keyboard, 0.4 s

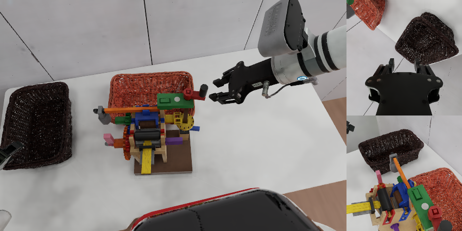R 98 431 280, -62 76 19, 29 1 96, 32. L -373 525 166, 2 70 72, -70 52 -49, 41. Camera 792, 0 89 45, 100 0 0

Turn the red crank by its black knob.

R> a1 r2 w2
